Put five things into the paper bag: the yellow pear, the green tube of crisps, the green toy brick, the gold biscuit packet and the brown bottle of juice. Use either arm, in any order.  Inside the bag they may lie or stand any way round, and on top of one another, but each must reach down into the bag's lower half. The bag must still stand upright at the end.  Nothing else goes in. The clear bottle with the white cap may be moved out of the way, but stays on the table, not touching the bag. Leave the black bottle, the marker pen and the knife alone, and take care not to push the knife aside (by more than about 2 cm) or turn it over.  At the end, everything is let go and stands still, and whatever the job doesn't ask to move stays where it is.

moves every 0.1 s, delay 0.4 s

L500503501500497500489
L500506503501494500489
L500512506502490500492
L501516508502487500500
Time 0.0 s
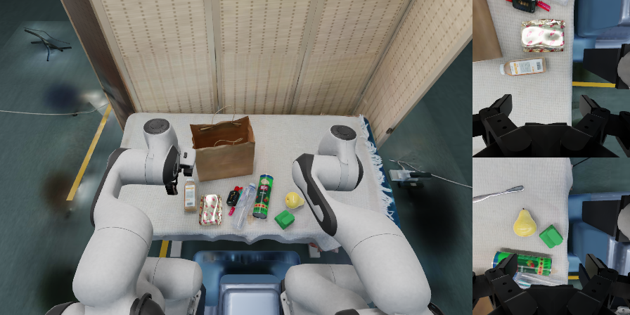C557 R574727365497600497494497400085e572641249 L449725371499600501496501400085e446641252

L501519509502484499500
L501520511503483499500
L501521511503482499500
L502521510503482499500
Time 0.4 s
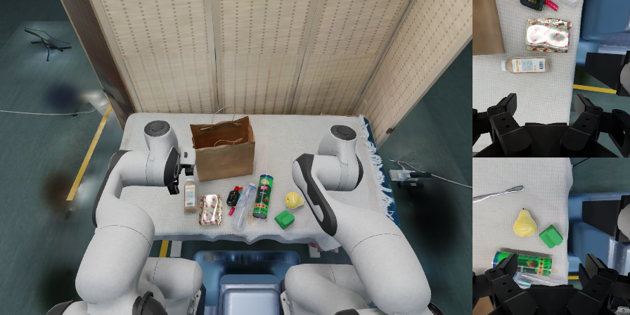C557 R574727365497600497494497400085e572641249 L449728373499600503507503400074e447641253

L501520510503482499500
L500520510503482499500
L501521510502482499500
L502521511502482498500
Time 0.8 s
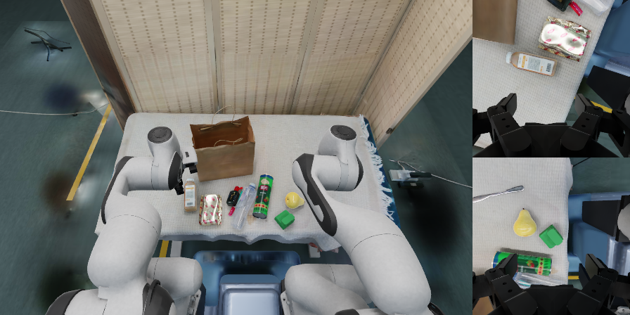C557 R574727365497600497494497400085e572641249 L449736377499600507533507406074e450639258

L501520511503482498500
L500520510503482498500
L501520510503482498500
L502520511503482498500
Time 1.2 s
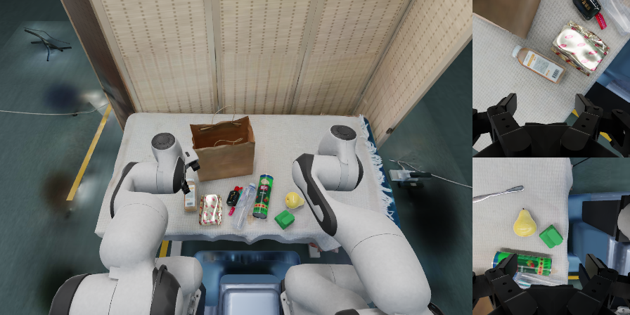C557 R574727365497600497494497400085e572641249 L449745381499599510557509418074e452637264

L501520511503482498500
L500521510503483497500
L501521510503483497500
L501521510503482497500
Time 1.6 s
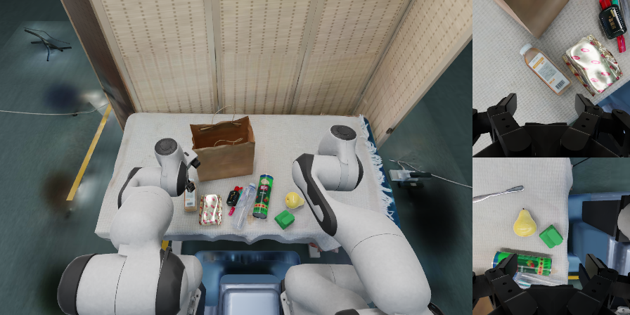C557 R574727365497600497494497400085e572641249 L449753385499599514577510437074e454635272

L502520510503482497500
L501520511503482497500
L500522511503482496500
L501523511503483496500
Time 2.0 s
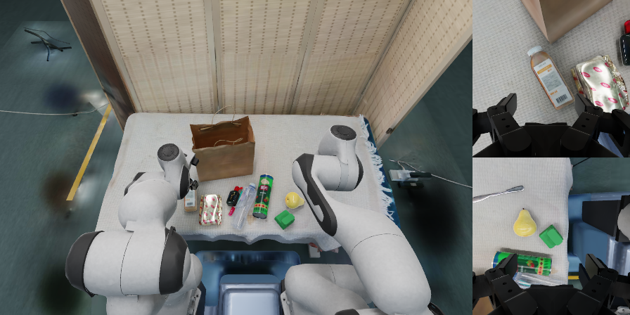C557 R574727365497600497494497400085e572641249 L449761389499598518591509460074e454634283

L501525512502483496500
L502524512502484497500
L501516510501490498500
L500513505501496499500
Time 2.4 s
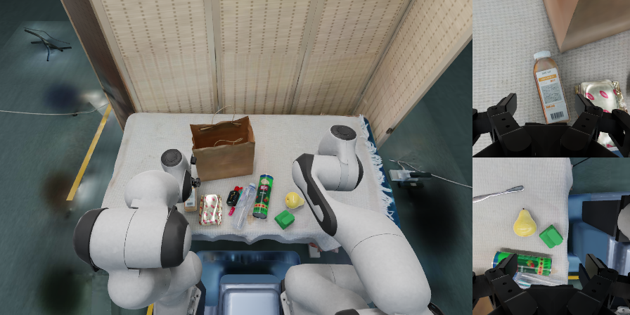C557 R574727365497600497494497400085e572641249 L449770393498598522599505487074e453634294

L500512502500498500500
L502514502500498500500
L500512503
L499508503501499500500
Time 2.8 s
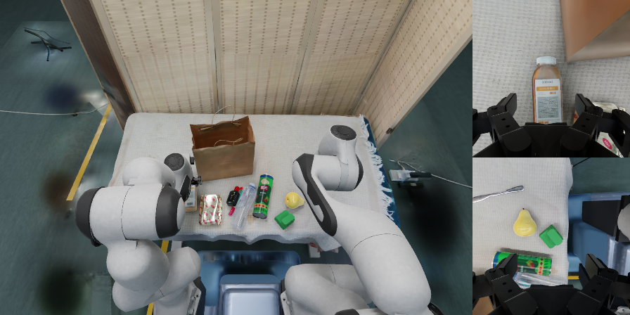C557 R574727365497600497494497400085e572641249 L450778397498597524600501505074e448636307

L501507501500498500500
L501508501
L501508503
L500508502500499499500
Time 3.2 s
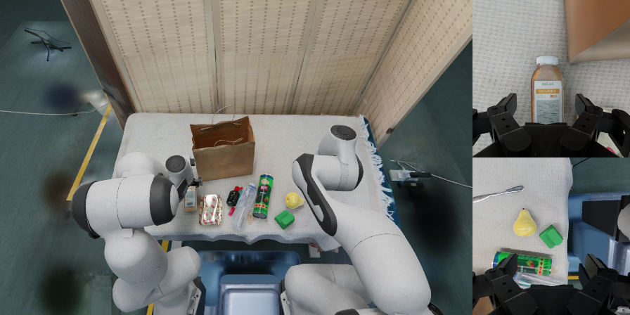C557 R574727365497600497494497400085e572641249 L450782397498597524600501508074e444637313

L500505501
hold
hold
hold
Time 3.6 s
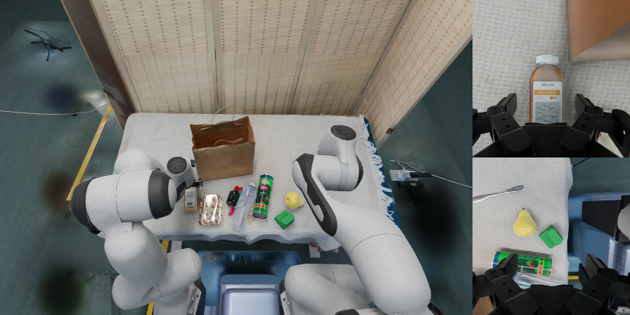C557 R574727365497600497494497400085e572641249 L450785397497597524600501509074e442638316

hold
L500508500
L500516500
L501514501
L500512503
L499509502
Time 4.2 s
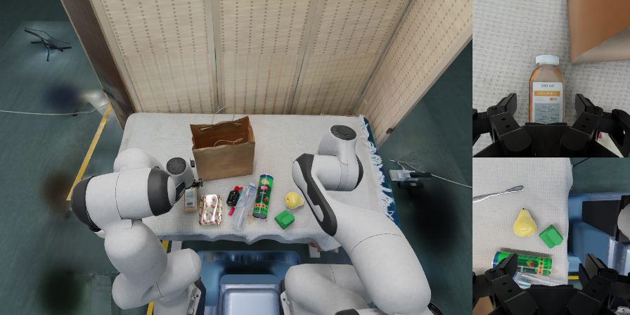C557 R574727365497600497494497400085e572641249 L450786397498597524600500510074e442639318

L500513499
L501512501
L499508502501501500500
L500507501
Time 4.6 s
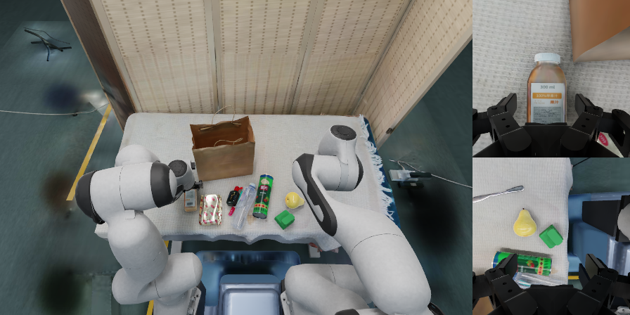C557 R574727365497600497494497400085e572641249 L450791398498597524600500510074e441642324

L500509500
L500508501
L499505501500499500460
L500503500500499500460
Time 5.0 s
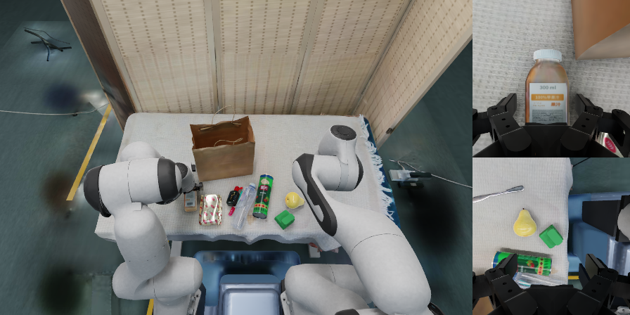C557 R574727365497600497494497400085e572641249 L450795397498597524600500509074e443644329

L500502500500500500460
L500502501500500500460
L499502501500500500460
L500502501500500500460
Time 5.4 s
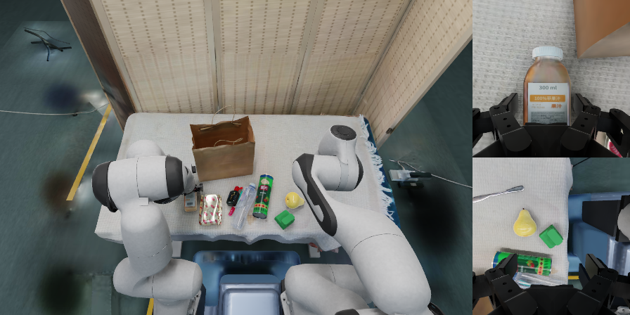C557 R574727365497600497494497400085e572641249 L450798397498597524600500509065e446646332

L500502501499500500460
L500502501e496501501
L499502500
L500502499
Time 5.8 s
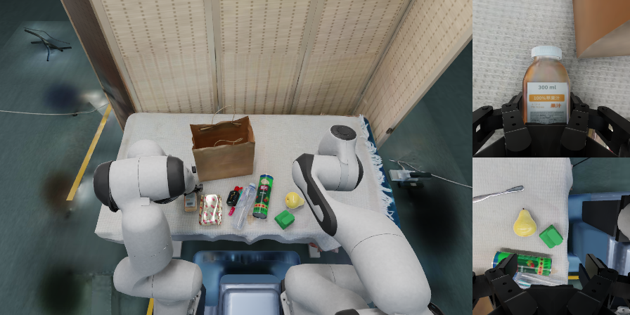C557 R574727365497600497494497400085e572641249 L450798397498597524600500509052e446646332

L500502499
L500502499
L499502499
L499502499
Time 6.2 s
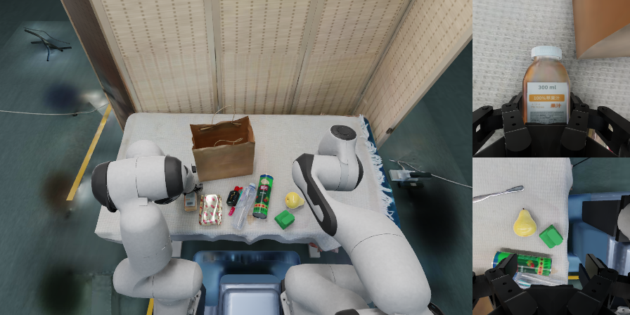C557 R574727365497600497494497400085e572641249 L450798398498597524600499509051e445646332

L500502499
L498497499
L497491499
L484488499
L472487501
L464494501
L465499501
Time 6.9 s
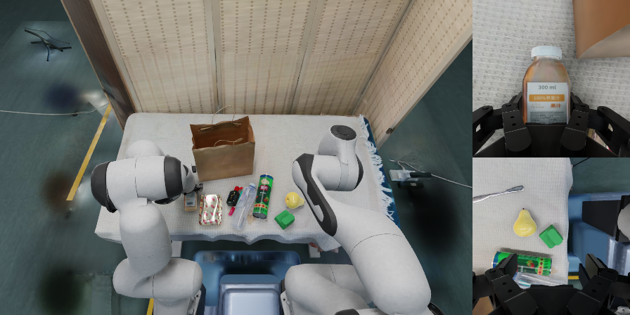C557 R574727365497600497494497400085e572641249 L450797398498597523600500509051e444646331

L479500501
L485504502
L486507503501500500490
L488509503
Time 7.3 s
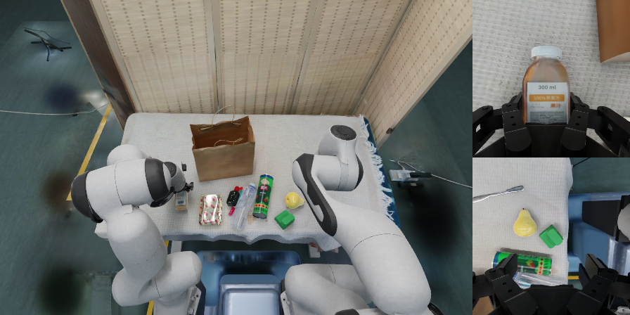C557 R574727365497600497494497400085e572641249 L440794397498597523600500509051e437643326

L493508502
L502505502500500500515
L501502503500500500515
L499502502497500500515
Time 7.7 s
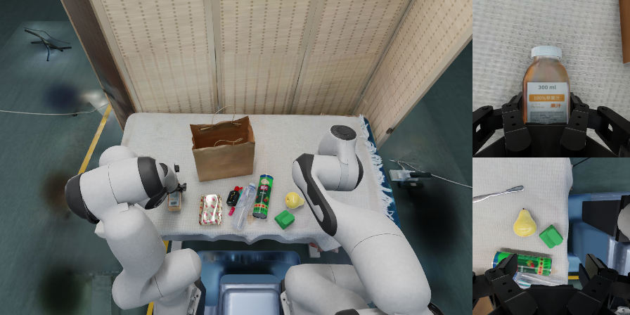C557 R574727365497600497494497400085e572641249 L430796397498597523600500509051e433645327

L499501502494500499509
L498499503489500499500
L499499503486500499500
L503500504483500498500
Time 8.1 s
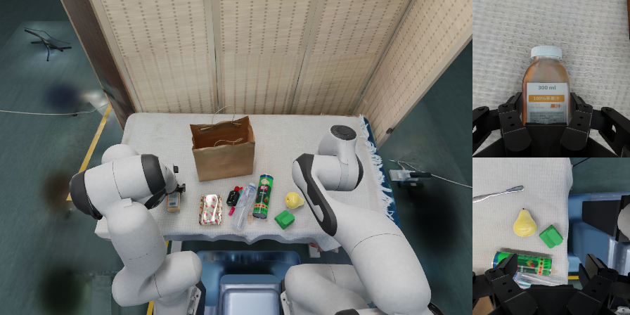C557 R574727365497600497494497400085e572641249 L430798397498597523600500509062e432646330

L503500506482500498500
L501500505481500498500
L499499506481500498500
L501500505481500498500
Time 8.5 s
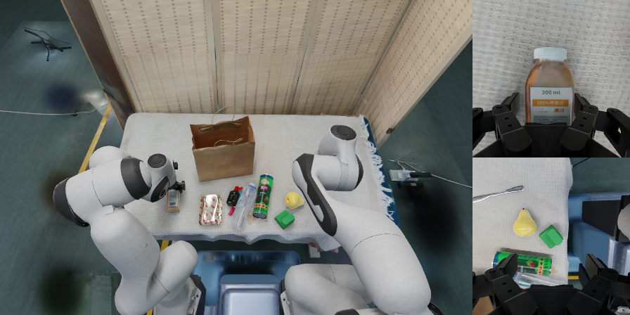C557 R574727365497600497494497400085e572641249 L429798398499600507600501510066e424647326

L500500506481500498500
L500499506482500498500
L500499506482500498500e499524527
L499499505481500499500e502526528
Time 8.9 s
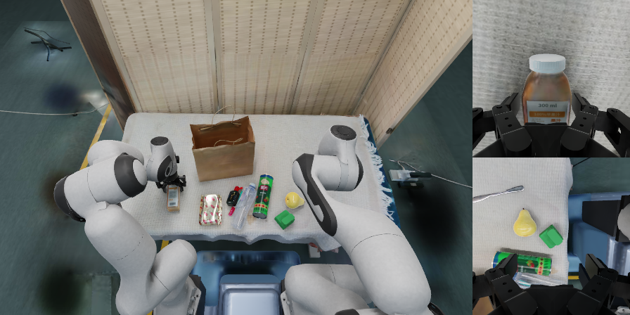C557 R574727365497600497494497400085e572641249 L430798399502598480600500510066e420651331

L500499506481500499500
L500499507481500498500
L498499506482499498500
L498499505484499499500
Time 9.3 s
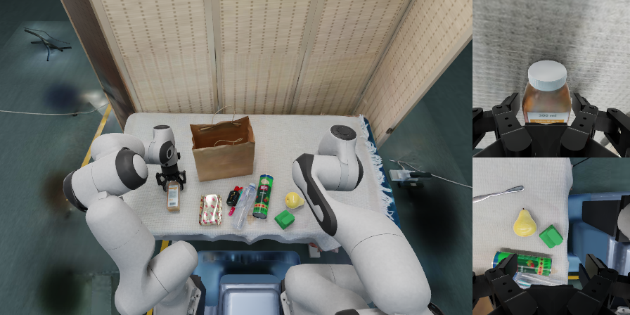C557 R574727365497600497494497400085e572641249 L429798400504589454600500510066e418661341

L500499506487500499500
L501498505491500499460
L499499504493500499460
L499499502496500499460
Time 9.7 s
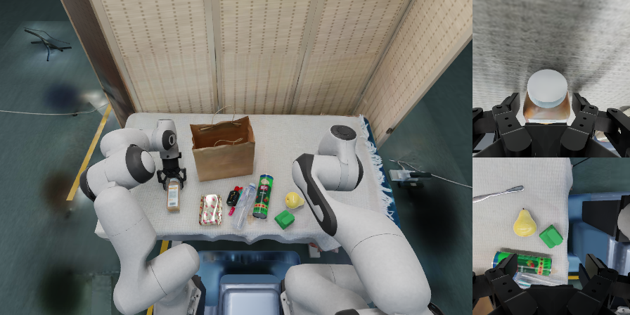C557 R574727365497600497494497400085e572641249 L429798401507574433599500510066e418674352

L500500501499500499460
L500500501501500500460
L500500501501500500460
L500500501500499500460
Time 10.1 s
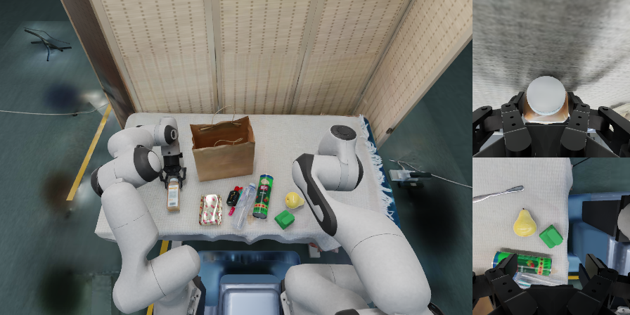C557 R574727365497600497494497400085e572641249 L429798402507565424600500510053e419682357

hold
L500492501
L500484501
L500468501502502496490
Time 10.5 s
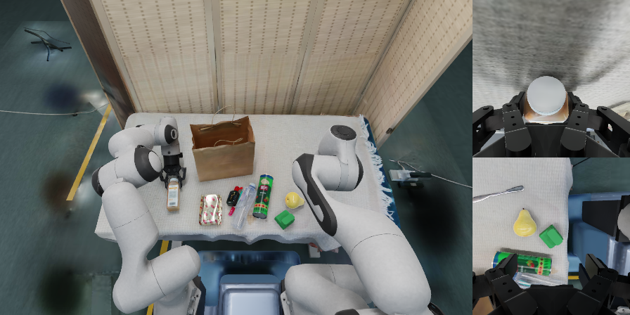C557 R574727365497600497494497400085e572641249 L429798402507564424600500509051e419683357

L500458501503505493490
L500452501505507489490
L501452502506509486490
L503454503507510486490
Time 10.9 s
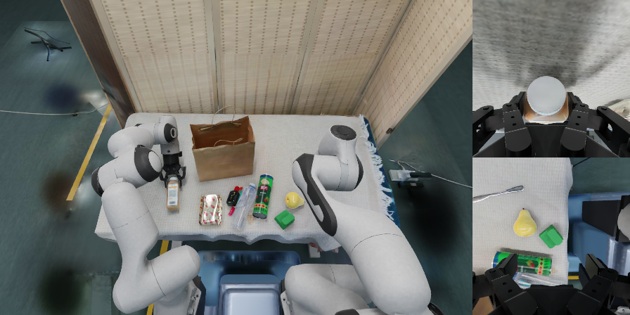C557 R574727365497600497494497400085e572641249 L429794403508564424600499509051e419681356

L502454502507511487490e506469478
L506456503507512487490e509472480
L508457503507512488490
L510458504507513489490
